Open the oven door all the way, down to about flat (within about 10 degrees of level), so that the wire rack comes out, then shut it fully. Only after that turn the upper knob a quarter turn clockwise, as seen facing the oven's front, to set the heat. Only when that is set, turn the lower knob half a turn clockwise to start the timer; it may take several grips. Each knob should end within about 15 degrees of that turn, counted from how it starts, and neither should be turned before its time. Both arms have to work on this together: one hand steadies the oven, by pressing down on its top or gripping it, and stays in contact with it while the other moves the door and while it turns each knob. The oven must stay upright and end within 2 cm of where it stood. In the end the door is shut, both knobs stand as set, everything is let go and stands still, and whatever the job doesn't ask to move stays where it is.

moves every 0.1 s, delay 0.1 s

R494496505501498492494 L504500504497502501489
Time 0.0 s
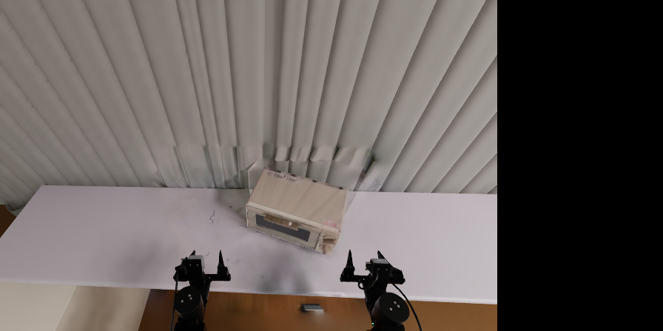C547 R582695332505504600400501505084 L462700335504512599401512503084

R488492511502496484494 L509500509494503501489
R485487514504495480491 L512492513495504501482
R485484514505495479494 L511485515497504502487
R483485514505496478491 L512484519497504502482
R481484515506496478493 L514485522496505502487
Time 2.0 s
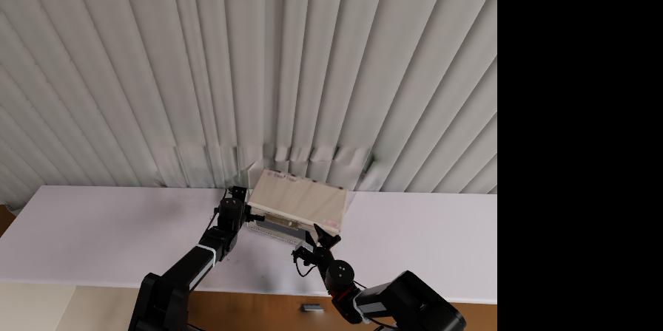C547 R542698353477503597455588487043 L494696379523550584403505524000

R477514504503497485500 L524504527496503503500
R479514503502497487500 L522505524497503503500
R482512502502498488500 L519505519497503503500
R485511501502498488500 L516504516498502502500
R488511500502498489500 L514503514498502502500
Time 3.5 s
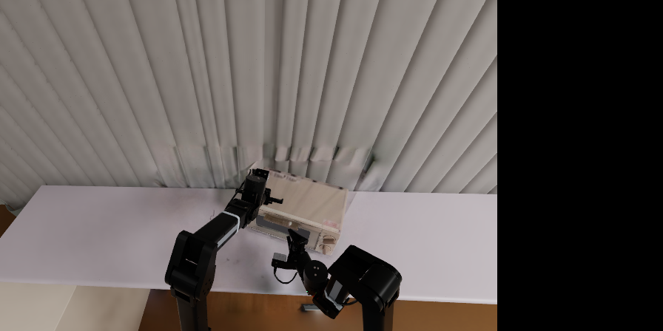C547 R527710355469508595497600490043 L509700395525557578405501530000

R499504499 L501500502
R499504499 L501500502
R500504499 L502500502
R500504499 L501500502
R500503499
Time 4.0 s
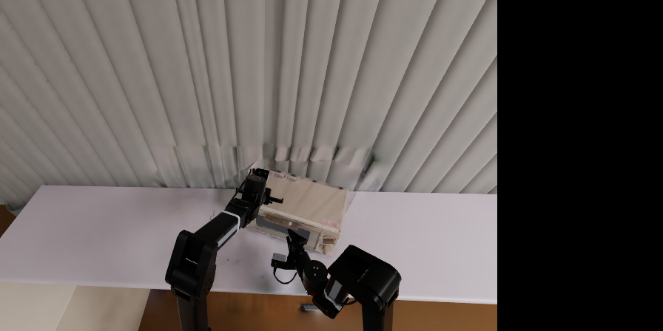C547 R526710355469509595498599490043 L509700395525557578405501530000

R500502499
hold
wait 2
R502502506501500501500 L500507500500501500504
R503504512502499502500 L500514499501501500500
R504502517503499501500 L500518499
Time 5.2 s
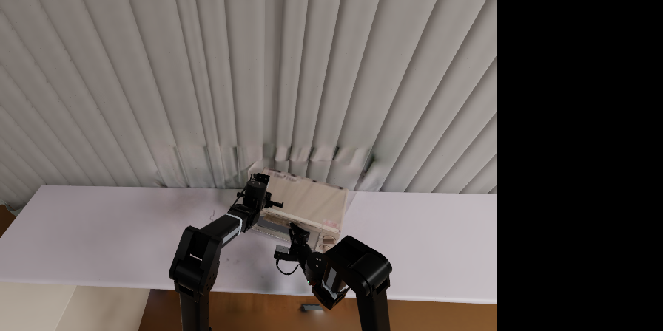C547 R530712363470506595496600493033 L509706396526554580405501530000

R500502502500499499488 L498514497
R500500501500499499488 L498514496497500501500
R498499497500499500488 L497514495496500501500
R496501493500499500490 L497514494496500501500
R493506485 L497514494495500501500
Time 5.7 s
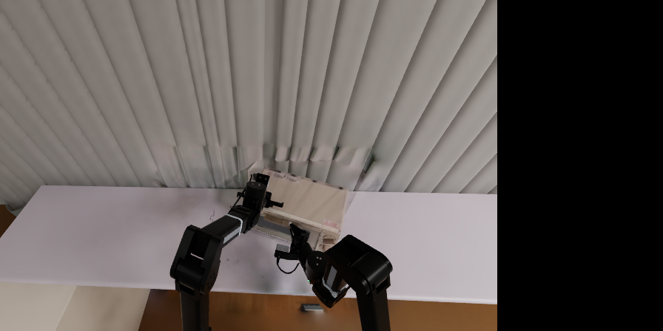C547 R530712363470506595497600493014 L510706397526552581405501530000

R490509477 L497514494495500501500
R488511474495499502500 L497513495496500502500
R488513475493499503507 L497512495496500502500
R490514478493498503508 L497511495496500502500
R491513481493498503500 L497512495496500501500
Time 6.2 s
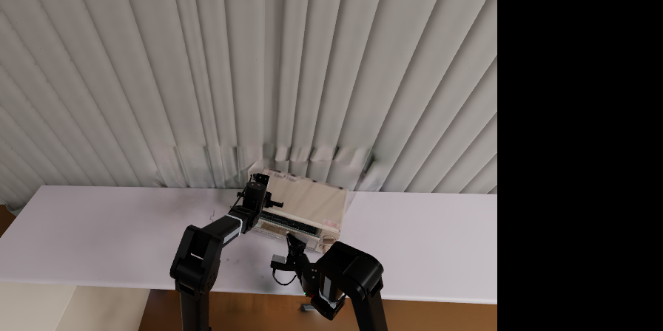C547 R526715353470509595496599490018 L510706397527552581405501530000

R493508488493498503514 L498511495496500501500
R496503493492498503505 L498511495496500502500
R499497500490499504519 L497511495496500502500
R501496504488499504516 L497511495496500502500
R504501512486499504528 L498511495496500502500
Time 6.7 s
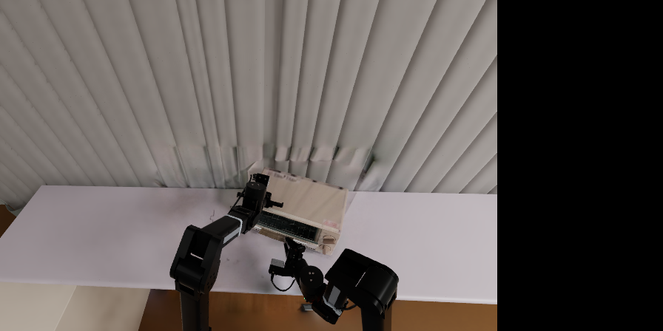C547 R524714350468517593490597479036 L510706397527552581405501531000

R506506516486499504519 L498511495496500502500
R504511510486499504508 L498510495496500502500
R500514503486499505500 L498510495496500501500
R495516493489499504494 L498511495496500501500
R493516486492499503494 L498511495496500502500
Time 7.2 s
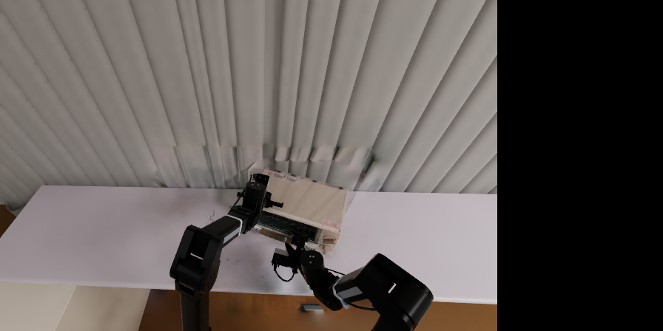C547 R526716355467533588484590460058 L510706397527552581405501531000

R491520482494499503489 L498510496496500502500
R492526480493499502491 L498510495496500502500
R494528483492500503500 L498511495496500502500
R494525488491501506500 L498511495496500502500
R493524489491502507508 L498511495496500502500
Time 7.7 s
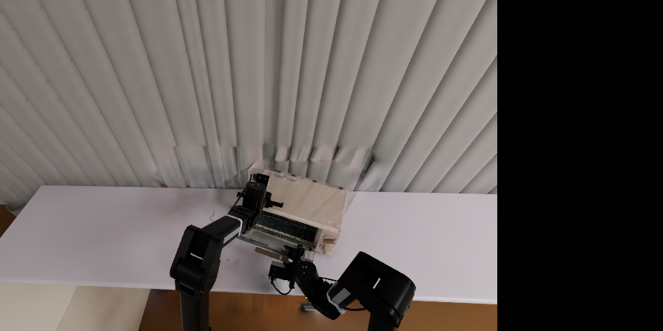C547 R523730346464545582482583447046 L510706397527552581405501531000

R492523488491501507508 L498510495496500501500
R494514492494500505505 L498510495496500501500
R496510497496500505508 L498510495496500502500
R496511499496500505507 L498510495496500502500
R496512500496500504500 L498510495496500502500
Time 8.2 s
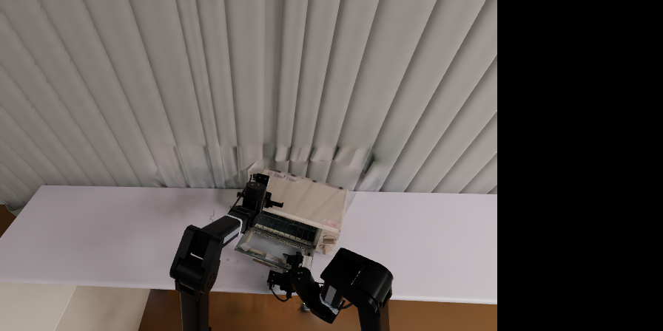C547 R522738342463552577477575438059 L510706397527552581405501531000

R496508502497500504500 L498510495496500502500
R496505502499500504500 L498510495496500502500
R497503503500500504500 L498510495496500502500
R497502503500500504500 L498510495496500502500
R497503503500500503500 L498510495496500502500
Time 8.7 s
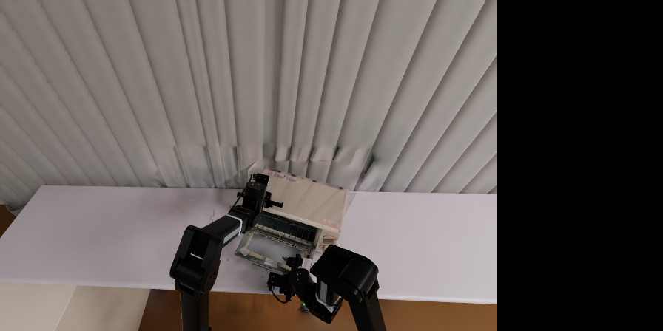C547 R522744341462555574475571434060 L510706397527552581405501531000

R496501503 L498510495496500502500
R497499503500499503506 L498510495496500502500
R497499503500499503506 L498510495496500501500
R497499503 L498510495496500501500
R497498502 L498510495496500502500
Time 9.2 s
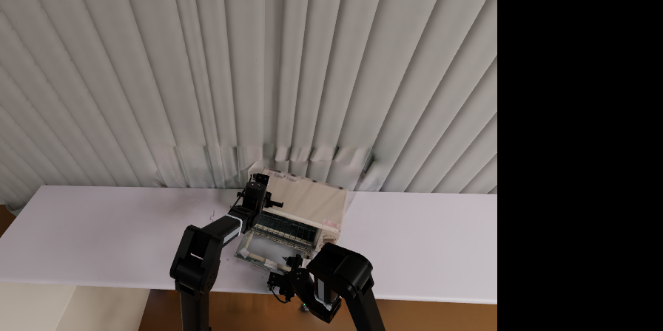C547 R522746342461556573475570433066 L510706397527552581405501531000

R497496503 L498510496497500502500
R497496503 L498510495497500502500
R497496503 L498510495496500502500
R497495503 L498510496496500501500
R498495503 L498510495496500502500
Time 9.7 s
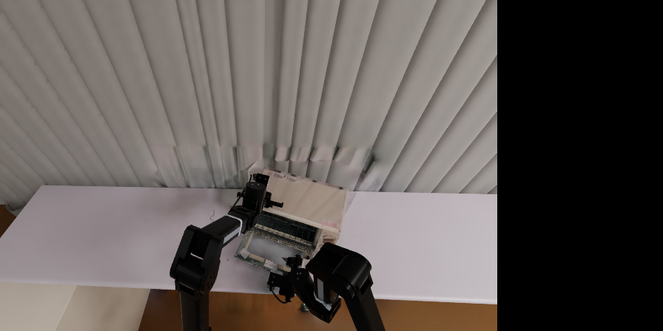C547 R521747342461556573475569433066 L510706397527552581405501531000

R498496502 L498510495496500502500
R498496502 L498510495496500502500
R498496502 L498510495496500502500
R498496502 L498510495496500502500
R499497502 L498510495496500502500
R499497502 L498510495496500501500
R500498502 L498510495496500502500
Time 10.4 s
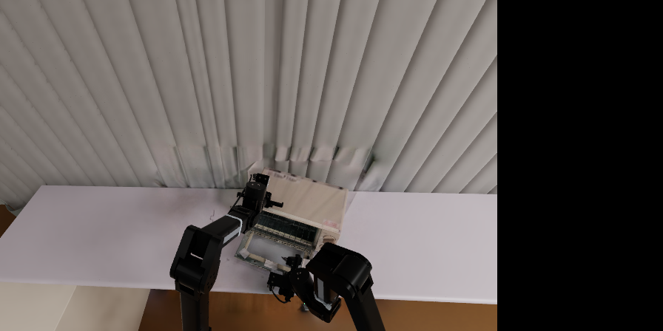C547 R521746342459556573474569433067 L510706397527552581405501531000

R500498501 L498510495496500502500
R500498501 L498510495496500502500
R500499502 L498510495496500502500
L498510495496500502500
L498510495496500502500
R501494501501501499500 L498510495497500501500
R501489501502501499500 L498510495497500501500
R502481502505501498500 L498510496496500502500
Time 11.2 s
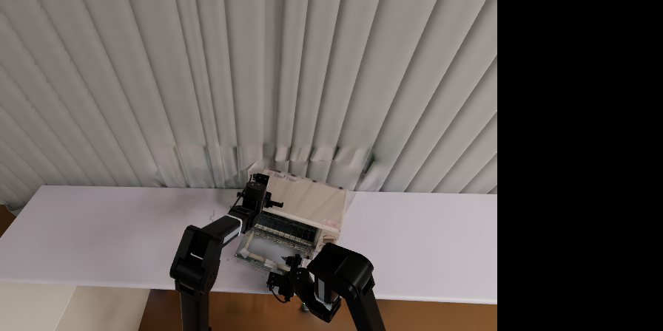C547 R520744342459554573474570433067 L510706397527552581405501531000

R504476503507501496500 L498510496496500502500
R507471506509502494494 L498510495496500502500
R509470508509502493494 L498510495496500502500
R513472512511503491493 L498510495496500502500
R514477514511502489495 L498510495496500502500
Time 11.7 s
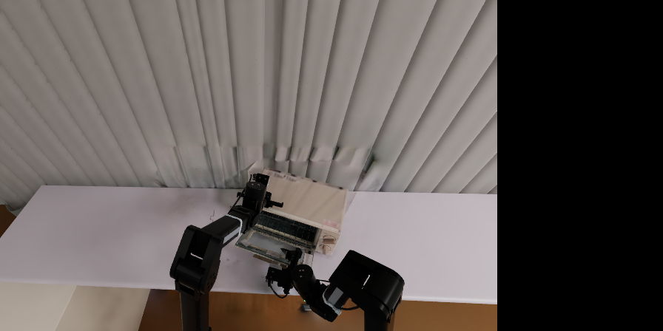C547 R520729344459543580474579445062 L510706397527552581405501531000

R515479515509501489500 L498510495496500501500
R515477517508501490500 L498510495496500501500
R515478519509501489510 L498510496497500502500
R514481520509500488510 L498510496497500502500
R512488520510498488500 L498510496497500502500
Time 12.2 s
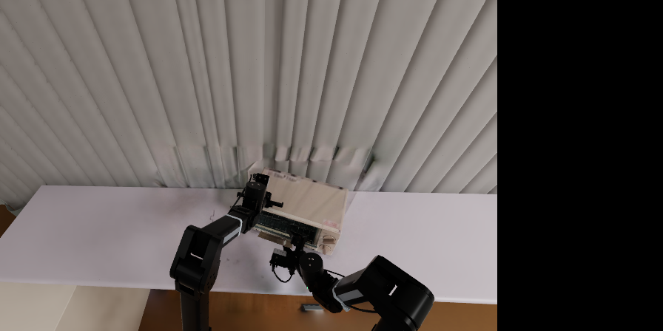C547 R525712355466528590479591464065 L510706397527552581405502531000

R510494520511498488500 L498510495496500501500
R507500518508497490500 L498510496497500501500
R505503516505497491500 L498510495497500502500
R502508510502497493500 L498510496497500502500
R499511506501497493500 L498510496496500502500
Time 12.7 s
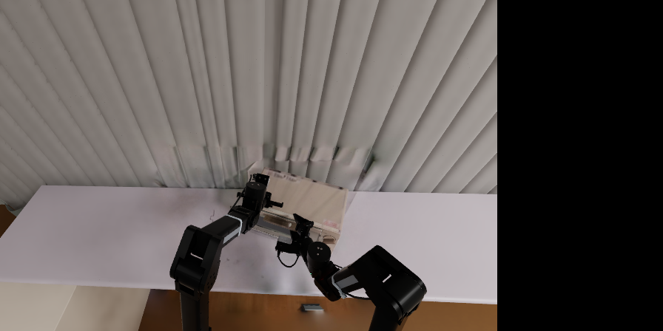C547 R531706366470513595488598483068 L510706397527552581405502531000

R498513503499497494500 L498510495496500501500
R498513501497497496500 L498510495496500501500
R499515493496498496500 L498510496496500502500
R497518484495498496500 L498510496496500502500
R505520476496504491500 L498510495496500502500
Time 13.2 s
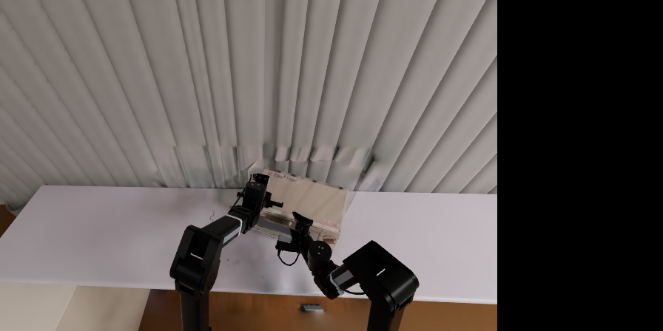C547 R531705366469509595490599487068 L510706397527552581405502531000

R510523470497508485500 L498510495497500502500
R520524471498512481494 L498510495497500501500
R525524473498512480494 L498510496497500501500
R530524476497512480488 L498510496496500502500
R531524478497512481490 L498510496496500502500
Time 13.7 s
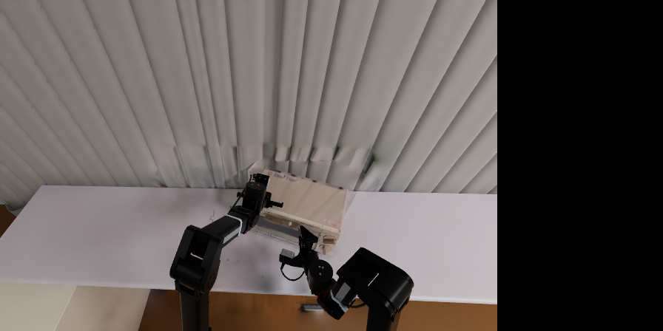C547 R540710354490510599507599490059 L510706397527552581405502531000

R520520486496507486494 L498510495496500502500
R519518488495506486488 L498510495496500501500
R522519488494506485489 L498510495496500501500
R521520489493506486495 L498510495497500502500
R517518491493506486494 L498510496497500502500
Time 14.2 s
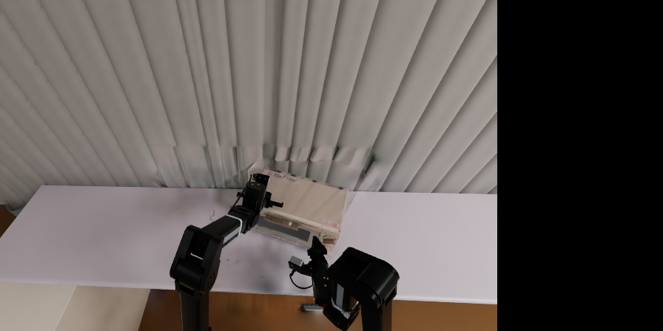C547 R551714350508511599520597488043 L510706397527552581405502531000

R515517492493506486494 L498510496496500502500
R514516493493506486500 L498510495496500502500
R509514494494503489500 L498510495496500502500
R507512494494503489500 L498510495496500501500
R506510495495504489500 L498510495496500501500
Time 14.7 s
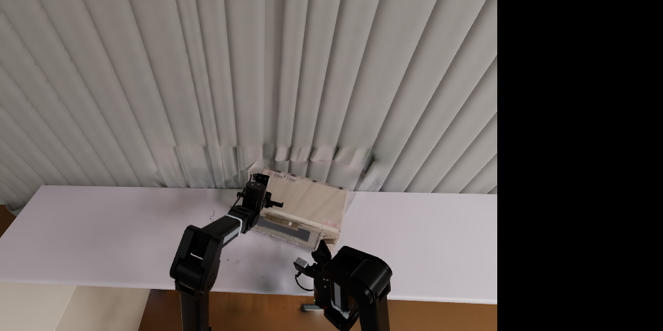C547 R556717348520512597531593482037 L510706397527552581405502531000

R507511495495505488500 L498510496497500502500
R507511495494504488500 L498510496497500502500
R507508497495507487500 L498510496497500502500
R506508497495510484500 L498510496496500501500
R504510496494506486500 L498510496496500501500
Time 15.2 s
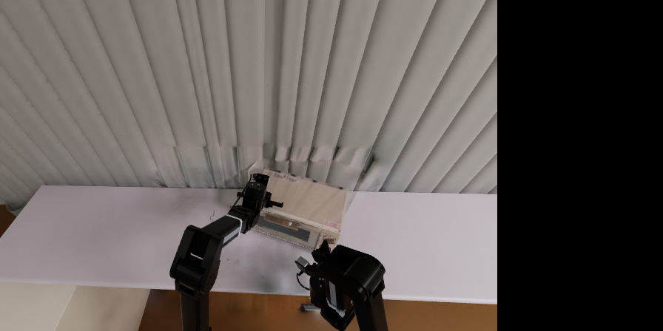C547 R559718348536510593540588475037 L510706397527552581405502531000

R502509496494501491500 L498510495497500502500
R500507497495498495500 L498510495497500502500
R499508498495498495500 L498510496496500502500
R499509498495498495500 L498510496496500502500
R499509497495498495500 L498510495496500502500
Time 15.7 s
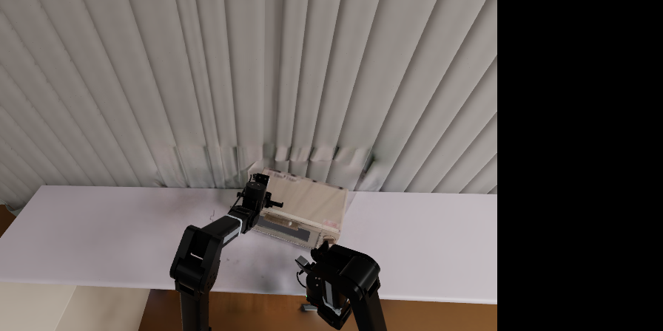C547 R560718348539509592542587473037 L510706397527552581405502531000

R499508498495498495500 L498510495497500501500
R499506499496498497500 L498510495497500501500
R500504500498499498500 L498510496496500502500
R500501500 L498510496496500502500
L498510495496500502500
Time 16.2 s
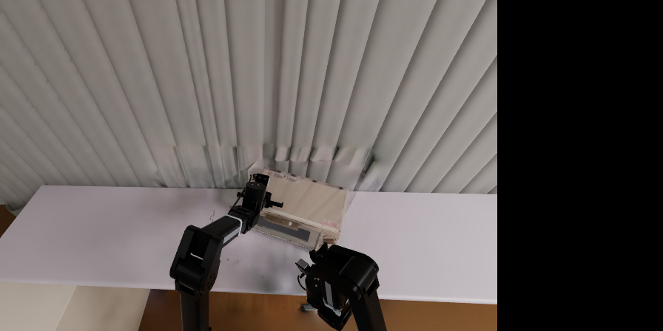C547 R560720347537512592547583470037 L510706397527552581405502531000

L498510495496500501500
L498510495496500501500
L498510496496500502500
R503500505 L498510496497500502500
R506499510 L498510496497500502500
R505500512500500500494 L498510496497500501500
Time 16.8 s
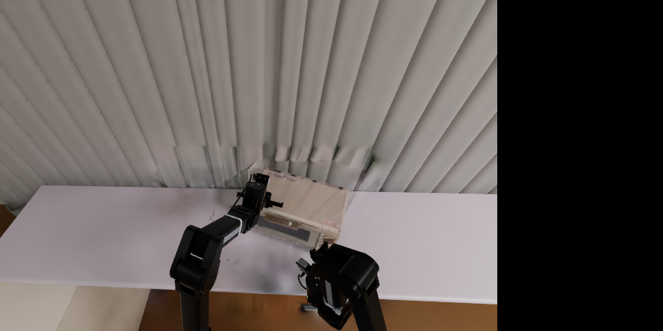C547 R561720349538511592546584470037 L510706397527552581405502531000

R503501511499499500494 L498510496497500501500
R502501507499499500488 L498510495496500502500
R501501503499499499488 L498510496496500502500
R500501501500499500488 L498510495496500502500
R500501501500500500488 L498510495496500501500
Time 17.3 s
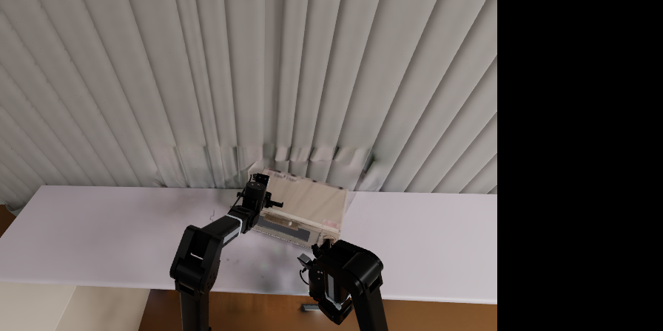C547 R562720352538512592546583470020 L510706397527552581405502531000

R500500501509502521490 L498510495496500501500
R501501500517505542494 L498510495497500502500
R500501500522506555495 L498510496497500502500
R500501500523507558495 L498510496496500502500
R501501500524507559504 L498510495496500502500
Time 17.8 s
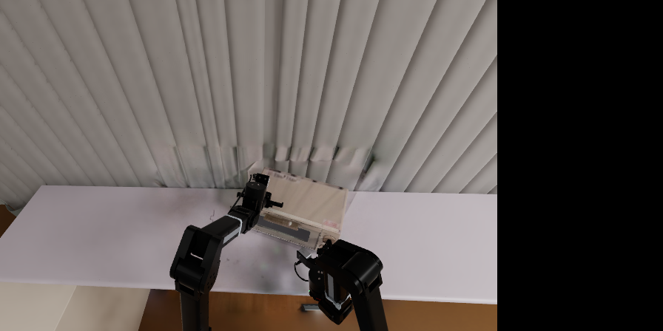C547 R562719352537512592500599488013 L510706397527552581405502531000

R501500500524507560500 L498510495496500502500
R500500500524507560500 L498510495497500501500
R500500500524507560500 L498510495496500501500
R501500500516505539500 L498510496496500502500
R501499500508502518500 L498510496496500502500
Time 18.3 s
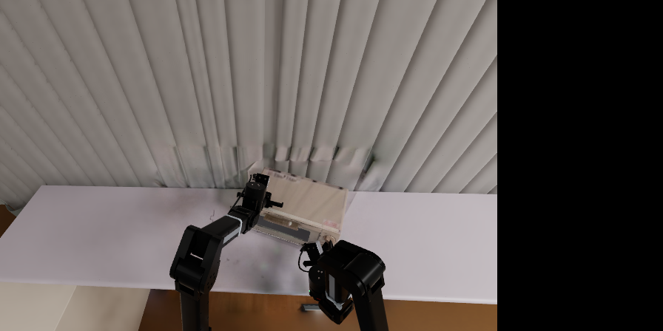C547 R562718352536511593421557524013 L510706397527552581405502531000

R501499500503501505522 L498510495496500502500
R501499500501501502522 L498510495497500502500
R499499495501501501514 L498510496497500502500
R497499490 L498510496496500502500
R496506488496500498500 L498510495496500501500
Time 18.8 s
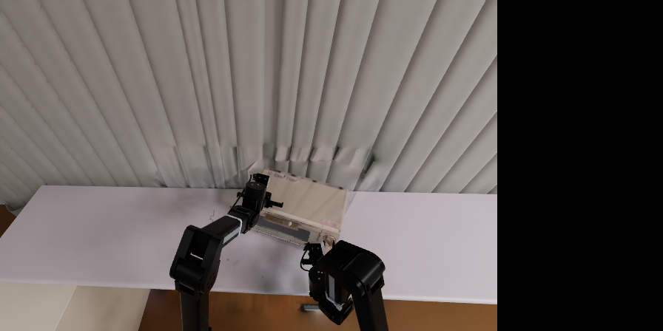C547 R562718351536511593419553525034 L510706397527552581405502531000

R496512489491500496500 L498510495496500501500
R496523490488499495500 L498510496497500502500
R498529491489499495500 L498510496497500502500
R498526494492499496500 L498510495497500502500
R498514497496500498500 L498510495497500501500
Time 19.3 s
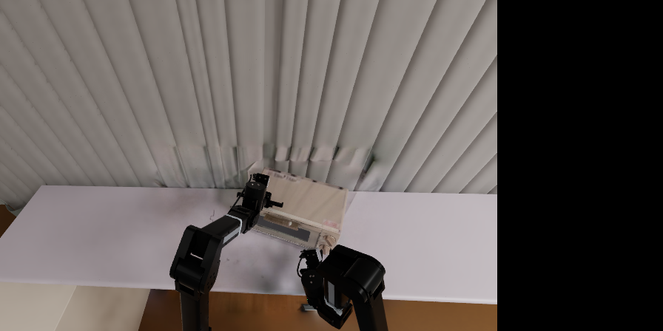C547 R560727347535522591422561516034 L510706397527552581405502531000

R499511499496500499500 L498510496496500501500
R500512500495499498500 L498510496496500502500
R500514500495499498500 L498510495496500502500
R499512500496499498500 L498510495496500502500
R499510500496499499500 L498510495496500502500
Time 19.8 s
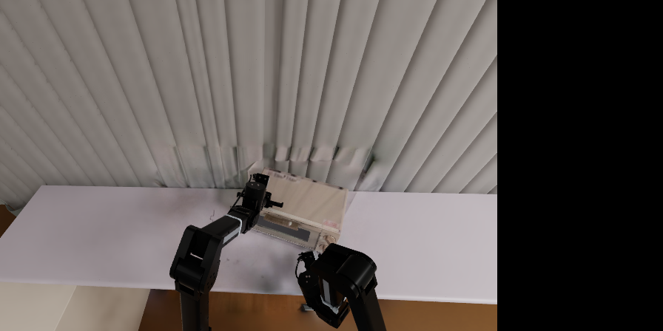C547 R560732347535526590424564511034 L510706397527552581405502531000

R500509500496499499500 L498510495496500502500
R500509501493498497500 L498510496496500502500
R500509502490498496500 L498510495496500502500
R500507501492498496500 L498510495497500502500
R501505499488492480500 L498510495497500501500
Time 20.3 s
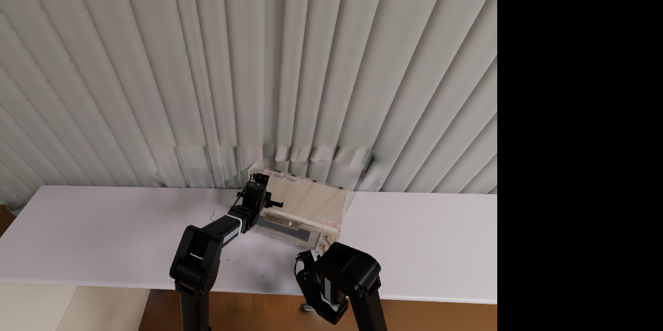C547 R559735347534533588426567504034 L510706397527552581405502531000

R501502499484486463500 L498510496497500501500
R500501499481482453500 L498510496496500502500
R500501500480480450500 L498510496496500502500
R500500500480480450500 L498510495496500502500
R500499500480480450500 L498510495496500502500
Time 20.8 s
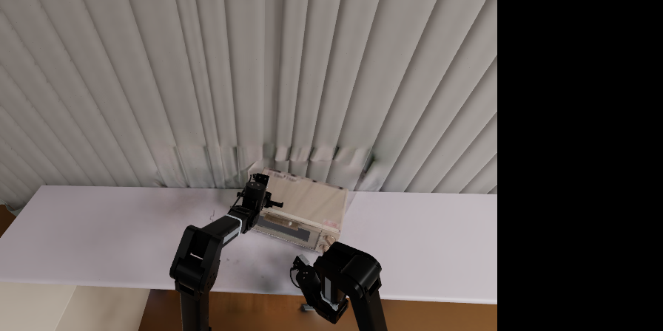C547 R559737347535535587487594467034 L510706397527552581405502531000

R499500500480481450500 L498510496496500502500
R499500500480481450500 L498510496496500502500
R500500500479480450500 L498510495497500502500
R500500500479480449500 L498510495497500501500
R500501500479480449500 L498510496497500501500
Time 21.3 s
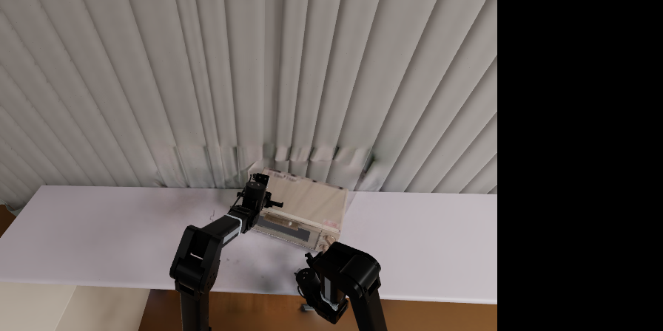C547 R560737347536535586557565450034 L510706397527552581405502531000

R500501500479480450500 L498510496496500502500
R500500500480480450500 L498510496496500502500
R500501499480480449500 L498510495496500502500
R499501499486487467500 L498510495496500502500
R500500499493494485500 L498510496497500502500
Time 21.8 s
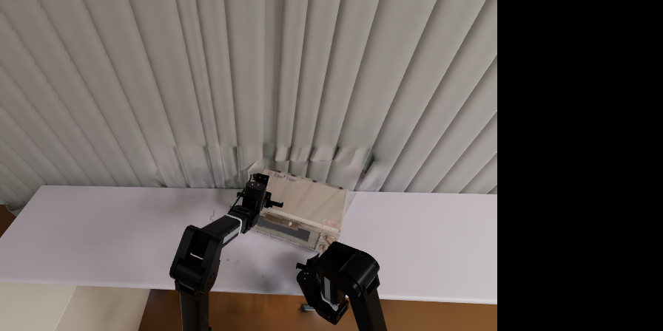C547 R561738346536534587593487466034 L510706397527552581405502531000

R500501499498498495500 L498510495497500502500
R500502499499499497500 L498510495497500502500
L498510496496500502500
L498510496496500502500
L498510495496500502500
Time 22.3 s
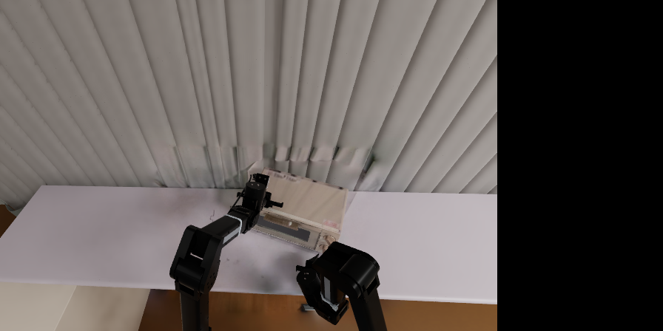C547 R561738346536534587593483468034 L510706397527552581405502531000

L498510495497500502500
L498510495497500502500
L498510496497500502500
L498510496496500502500
L498510495496500502500
